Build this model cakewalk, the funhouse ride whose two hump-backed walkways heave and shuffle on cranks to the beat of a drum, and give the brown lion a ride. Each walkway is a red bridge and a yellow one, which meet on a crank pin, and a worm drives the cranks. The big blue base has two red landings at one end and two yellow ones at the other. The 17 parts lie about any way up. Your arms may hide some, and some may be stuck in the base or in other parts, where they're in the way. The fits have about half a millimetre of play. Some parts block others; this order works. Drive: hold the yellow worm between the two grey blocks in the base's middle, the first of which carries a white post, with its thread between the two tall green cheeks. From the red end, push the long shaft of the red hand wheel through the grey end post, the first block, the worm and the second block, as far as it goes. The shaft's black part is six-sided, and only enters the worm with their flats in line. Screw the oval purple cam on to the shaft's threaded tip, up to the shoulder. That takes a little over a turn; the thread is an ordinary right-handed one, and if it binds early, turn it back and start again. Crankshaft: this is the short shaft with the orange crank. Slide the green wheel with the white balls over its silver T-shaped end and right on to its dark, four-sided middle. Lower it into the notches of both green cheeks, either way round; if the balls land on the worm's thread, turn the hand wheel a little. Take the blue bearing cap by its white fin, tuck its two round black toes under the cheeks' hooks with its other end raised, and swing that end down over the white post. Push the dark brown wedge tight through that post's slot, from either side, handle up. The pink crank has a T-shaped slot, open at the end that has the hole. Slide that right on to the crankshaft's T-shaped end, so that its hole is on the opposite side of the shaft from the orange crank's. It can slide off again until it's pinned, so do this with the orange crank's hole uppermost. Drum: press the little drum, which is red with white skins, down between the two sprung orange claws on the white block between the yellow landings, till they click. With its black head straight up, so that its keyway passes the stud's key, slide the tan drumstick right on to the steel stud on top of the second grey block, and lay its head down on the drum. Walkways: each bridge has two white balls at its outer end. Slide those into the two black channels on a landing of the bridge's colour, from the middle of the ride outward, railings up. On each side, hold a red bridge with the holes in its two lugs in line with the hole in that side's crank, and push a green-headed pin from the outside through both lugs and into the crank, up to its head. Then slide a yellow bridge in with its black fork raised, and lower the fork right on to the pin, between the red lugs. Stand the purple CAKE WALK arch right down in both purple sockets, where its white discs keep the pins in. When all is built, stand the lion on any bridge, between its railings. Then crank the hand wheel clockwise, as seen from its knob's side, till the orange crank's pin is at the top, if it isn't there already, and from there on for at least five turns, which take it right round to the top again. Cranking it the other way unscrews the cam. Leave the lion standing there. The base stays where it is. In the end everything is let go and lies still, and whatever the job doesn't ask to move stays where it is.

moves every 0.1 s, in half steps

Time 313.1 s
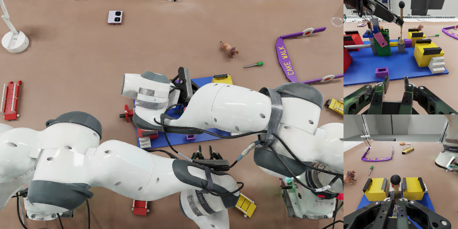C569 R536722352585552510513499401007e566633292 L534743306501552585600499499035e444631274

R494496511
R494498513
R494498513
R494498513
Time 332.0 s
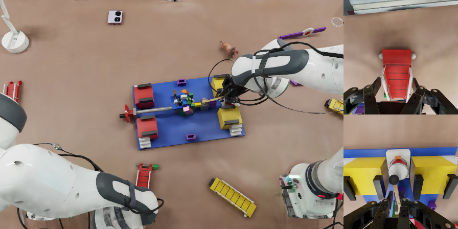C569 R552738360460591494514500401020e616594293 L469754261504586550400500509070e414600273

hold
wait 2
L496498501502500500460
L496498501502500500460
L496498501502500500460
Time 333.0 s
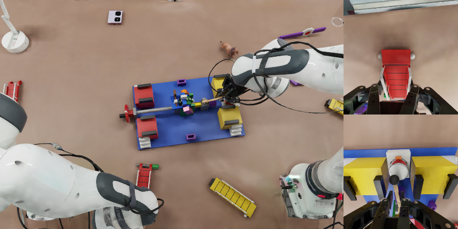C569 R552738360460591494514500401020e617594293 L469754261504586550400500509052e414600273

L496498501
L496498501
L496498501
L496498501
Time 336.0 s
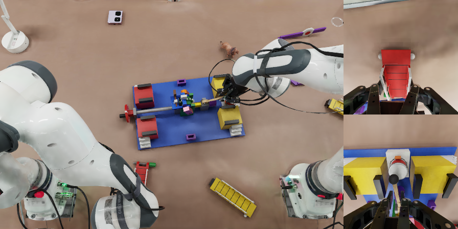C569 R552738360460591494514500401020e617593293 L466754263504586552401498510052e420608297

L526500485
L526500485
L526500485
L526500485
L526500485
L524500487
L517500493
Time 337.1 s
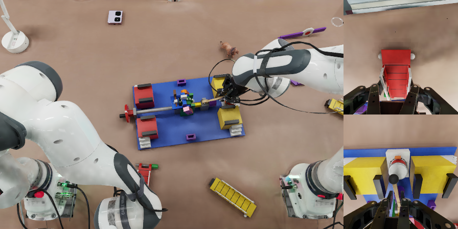C569 R552738360460591494514500401020e617593293 L469754261505586551400500509052e422609299

hold
L502472500
L502444500
L505426505500504502490
L501416516503508504490
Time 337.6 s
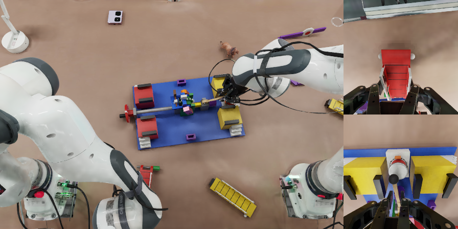C569 R552738360460591494514500401020e617593293 L471748259506588548400502510052e418608301

R509482502 L499412529507512505490
R517460503 L494414536509512504490
R520442500502498500500 L496420542511518504490
R519426492503496504500 L498428545511522502490
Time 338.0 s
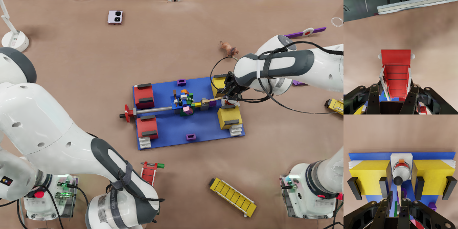C569 R555735362463593495516501401020e620593292 L475735261510588546401503516052e408602303

R519418480503494506500 L501436547511524504490
R522416476503494506500 L500442545509526506490
R516430466504486501500 L508444551507530507490
R511446459508480499500 L514442554507534507490
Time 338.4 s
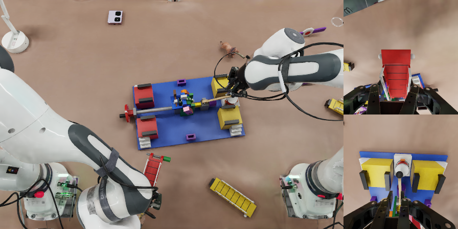C569 R557726361465594496522504402020e631590289 L478725268517586548404503529052e397599307

R502460455509476496500 L521440555505536505490
R497470454513474493505 L523446557501538506490
R496474456513472492505 L523450557497538507490
R498474460515472491505 L521456557497538507490
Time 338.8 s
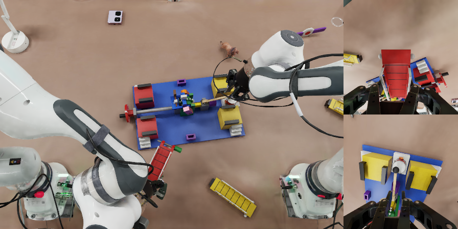C569 R556723356471596498536509407024e636590285 L485714278525585547410502544052e388602317

R499472462515472491500 L521462559497540507490
R501472461517472491500 L521466559497542507490
R501472461515474491500 L521472555499540506490
R503470461514472489500 L521478557499542506490
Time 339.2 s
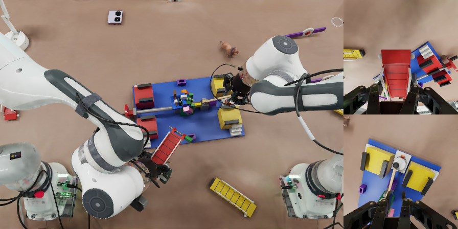C569 R554721351477597502551514415024e638589283 L491707290532585541419501559052e378609328

R503470461516472489500 L525482556499544506490
R505472462514474489500 L526486550499542504490
R505472460514472489506 L530494553499544504490
R507472460516470487506 L535500556499546504490
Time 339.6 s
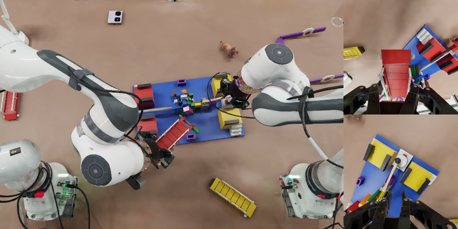C569 R552718347482598507565517426027e640589280 L495703301538585536431500573052e370616336

R509472464514474487506 L534504551499542504490
R509472462516472487500 L535508555498544502490
R509470462517470485500 L537512556498548502490
R512474467516474487500e526502454 L531514543498542502490
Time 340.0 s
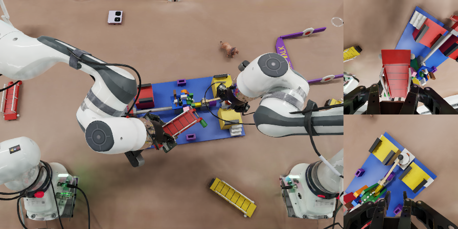C569 R551716342487598513577518439030e642589276 L500703313544585528446500584052e364623341

R510472466518472486500e527502450 L529522547498544500490
R512470465521468484500 L532528549500550500490
R515476473516474487500 L526526532500542500490
R514474469517472485506 L523538534498544500490
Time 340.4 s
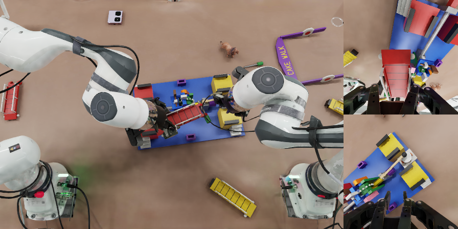C569 R549713337491598520586517453030e643589272 L503706323548585520463499593052e359630345

R514472469519468484506 L521548537500548498490
R514474475518474486506 L519540523500540498490
R513474473516472487500 L512554518498532498490
R513474473517472485500 L507566513500526498490
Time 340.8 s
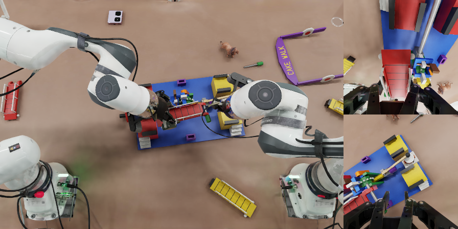C569 R548711333494596527593515467036e645590270 L504714331551585512478500598052e357637348

R513476473517472485500 L506570509500524498490
R510474466519466484500 L506570499500518498490
R507472464521462482500 L509562492500514498490
R511474470517470485500 L511542484500512498490
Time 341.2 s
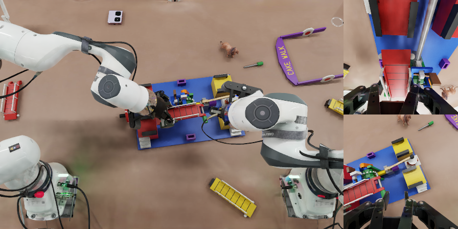C569 R547709328496594535598510483036e646590267 L503724334552585509482500598052e356643350

R511474471517470485500 L514534477500510500490
R511474473517470485500 L516526477500510500490
R512476475517470485500 L516524477500510500490
R513480481514478489500 L514518479500508500490
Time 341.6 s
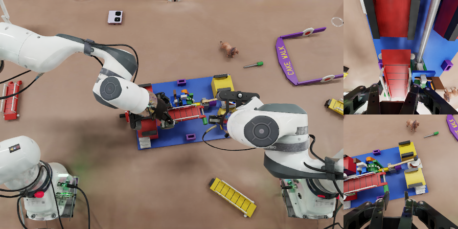C569 R546707324496591541600505497036e648590265 L503727334552585509484500599052e357644351

R515480485512482490500 L510520478500508500490
R516480487512482490500 L508522478500508500490
R514480485512480490500 L506524477498506500490
R513480483514480489500 L506526477498506502490
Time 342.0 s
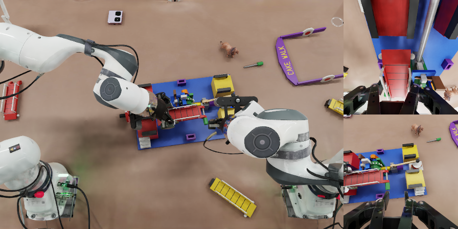C569 R545706322496589545600502506036e649591264 L504727335553584509485499599052e357645351

R513480483514480489500 L504528477496506503490
R516482489511486492500 L504528477496506503490
R517484495509490494500 L504528477496506503490
R518486499507494495500 L504526477498506502490
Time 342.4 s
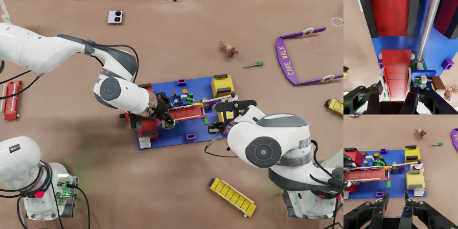C569 R545705320495588547599499512036e650591264 L504727335554584509485499599052e357645351

R518486501505496495500 L503526475499506504490
R516488501505496495500 L503526475497504505490
R516488501504496497500 L503526475497504505490
R516488501504498497500 L503526475497504505490
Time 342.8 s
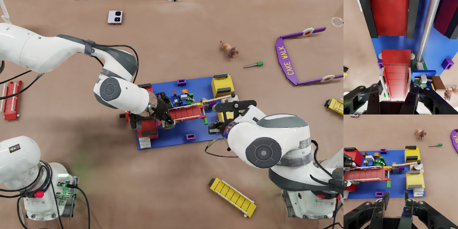C569 R545705320495588548599498513036e650591263 L504727335554584509485499599052e357645351

R516488501504498497500 L503526475497504505490
R516488501504498497500 L503526475497504505490
R516488501504498497500 L503526475497504505490
R516488501504498497500 L503524475497504505490
R514490499 L502518477
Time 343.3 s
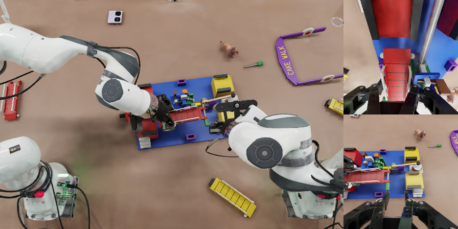C569 R546704320496587548599498513036e651591263 L504730333553585508486500599052e359645352

R512492500 L499510486
R508496499 L499500494
R504500499 L500488502
L503480507
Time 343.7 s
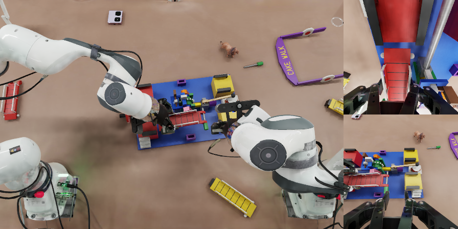C569 R547703320495587549599498514036e653592262 L504733331551586506487501599052e361646352

L503478507
L503478507
L503478507
L503478507
L503478506
L503478506
L499482504
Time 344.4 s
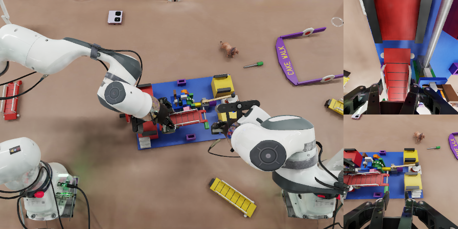C569 R547703320496587550599497514036e653592262 L505732331552585506487501599052e361646352

L499484504
L496484503
L496484503
L496484503
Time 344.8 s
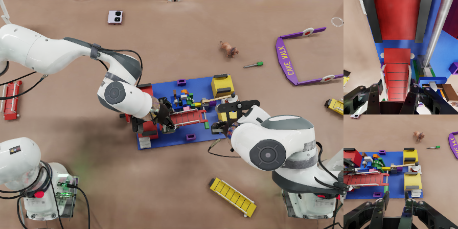C569 R547703320496587549599497513036e653592262 L505732331552585506487501599052e361646352

L496486503
L496486503
L495488505
L495490505
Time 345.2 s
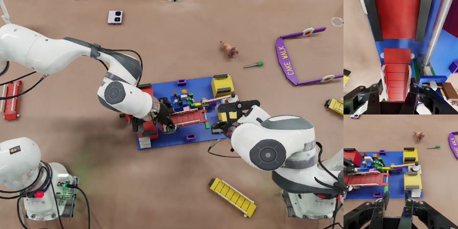C569 R547703320496587549599497513036e653592262 L505731331552585506487501599052e361646352

L495490505
L495490505
L494490503
L494490503
L493492503
L493494503
L493496503
L493496503
L493496503
L493496503
R487508496 L492496501501500504490
R476516492 L492498501500500508490
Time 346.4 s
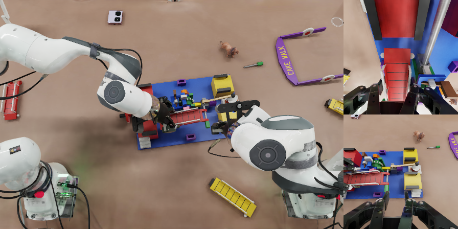C569 R547703320496587549599497514036e653592262 L505731331552585506486501599052e360645352

R465524488 L492502500498500513490
R457530488 L492504501501500516490
R451536489 L493506505503502518490
R448538492 L497508505503502518490
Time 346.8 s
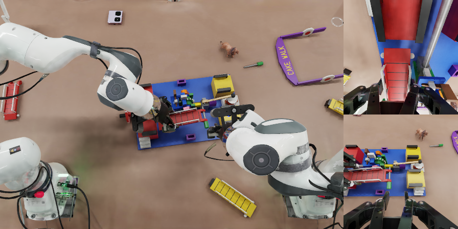C569 R543706317496587548599497515036e648591263 L504731331548587505484503599052e361644352

R446538494 L498508502503504518490
R446536496 L500510502504504520490
R446534496 L500510502504504520490
R446534496 L500510502502504520490
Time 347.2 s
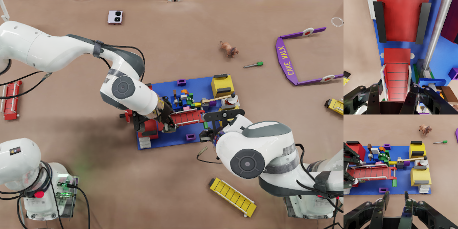C569 R538710315497588548599496514036e640590266 L504732331542591504484504599052e364643352

R448532495 L498510502503504516490
R453530497 L497510505505504513490
R459526500 L495510505504506511490
R468520504 L495510505504506509490
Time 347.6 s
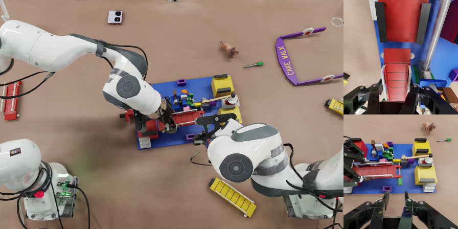C569 R533714313497588548599496514036e633589269 L504732331539592504483503599052e366642352

R470516504 L495510505503506507490
R472516503 L494510503503504507490
R472516503 L494512503503504507490
R470518502 L494512503503504507490
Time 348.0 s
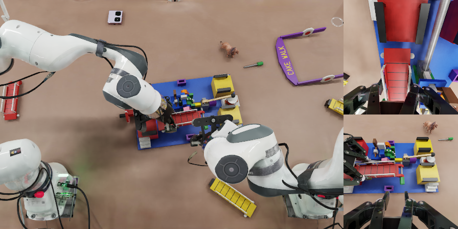C569 R531715313497588548599496514036e630589270 L504732331539592504483503599052e366642352

R472518503 L493514503503504507490
R474514505 L493514503503504507490
R479512506 L494514503503504507490
R483508507 L494512503503504507490
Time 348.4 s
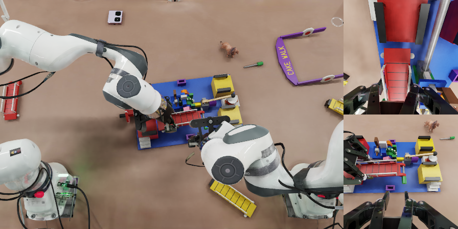C569 R529716312497588547599496514036e628589271 L504733331539592504483503599052e366642352

R485508507 L494512503503504507490
R487506507 L494512503503504507490
R487506507 L494512503503504507490
R487506507 L494512503503504507490
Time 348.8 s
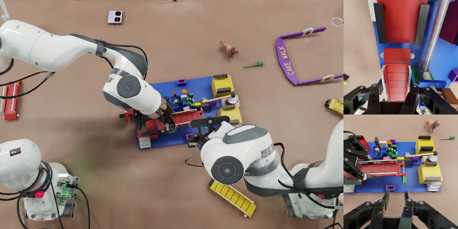C569 R529716312497588547599496514036e628590271 L503733331538592504483503599052e366642352

R487506508 L496510503503506506490
R487506508 L498506502503504504490
R489508506 L500504502
R493506503
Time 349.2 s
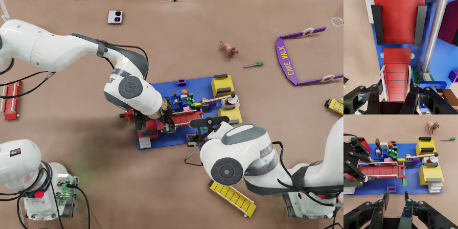C569 R528717313496587549599497513036e627590272 L503734331536593504485501599052e367642351

R494504501
hold
hold
hold
hold
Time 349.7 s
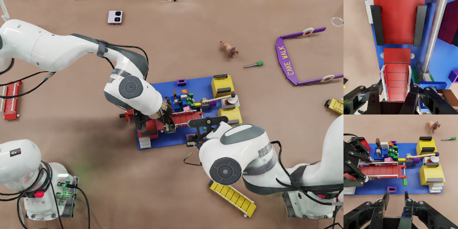C569 R528717313496587549599497513036e626590272 L503734331536593504485501599052e367641351

hold
hold
L496502503
L493506503
L491506504
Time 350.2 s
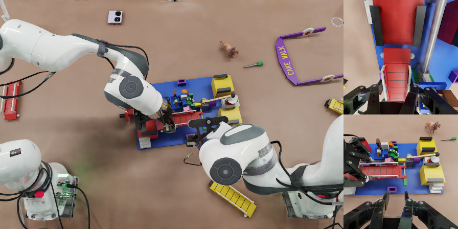C569 R527717313496587549599497513036e626590272 L503735332536593504485501599052e367641351

L488506502
L488504500
L486502501
L486500499
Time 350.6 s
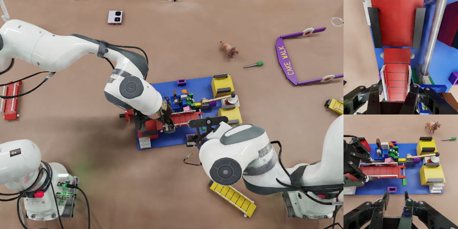C569 R527717313496587549599497513036e626590272 L502736332535594504485501599052e367641351

L484500499
L484498499
L486498499
L485498497
L485498497
L485498497
L485498497
L485498497
L485498497
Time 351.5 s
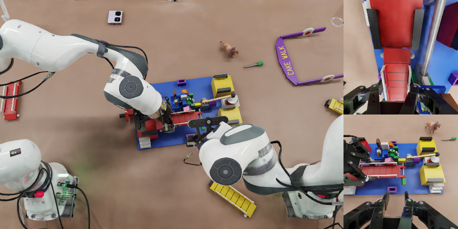C569 R527717313496587549599497513036e626590272 L501736332535594504485501599052e367641351

L487498496
L491496496
L497496496
L502496500
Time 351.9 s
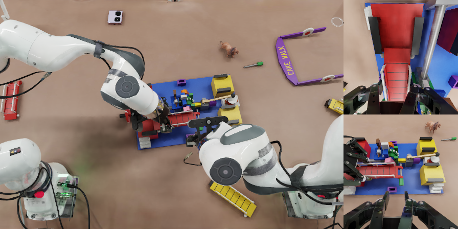C569 R527717313496587549599497513036e626590272 L499736332535593503485502599052e365641351

L506494499
L508494500
L508494500
L508494500
L508494500
L508494500
L508494500
L506496501
L504498501
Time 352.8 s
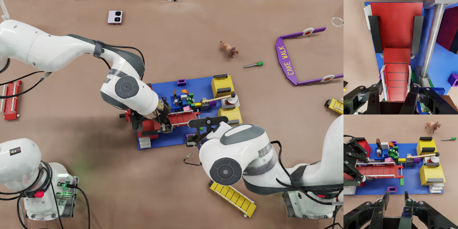C569 R527717313496587549599497513036e626590272 L500736332536593504486501599052e364641351

hold
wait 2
R501512506 L500502498
R500522512 L495502497
R501534516 L493502497
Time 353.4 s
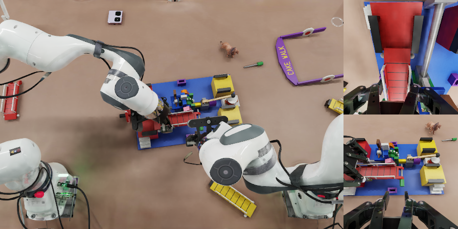C569 R527718314495587550599497514036e625590273 L500736332536593504486501599052e364641351

R502542520 L489502498
R501534514 L490502500
R501532514 L490500502
R498526513 L488500502
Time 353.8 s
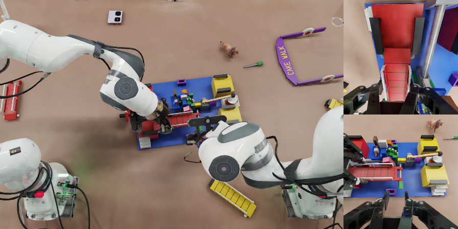C569 R528723316496587549599497514036e622590275 L499736331536593504486501599052e364641351

R497522515 L490500502
R496518511 L490500502
R496516513 L492498501
R494516513 L492498501
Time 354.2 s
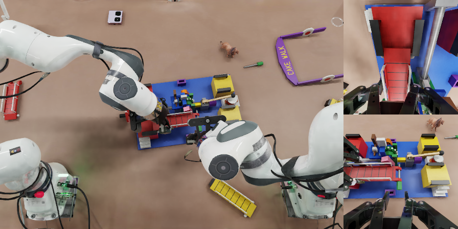C569 R528725317496587549599497514036e620591277 L498736331536593504486501599052e364641351

R493518516 L492498501
R493520516 L490498502
R492516514 L490498502
R492512510 L492498501
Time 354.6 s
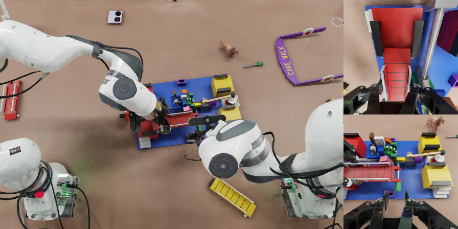C569 R528727318496587549599497514036e618591278 L498736331536593504486501599052e363641351

R491506508 L493498503
R489502508 L494500503
R489500508 L494500503
R489500508 L494500503
R491502508 L494500503
R491502508 L494500503
R493502505 L494500501
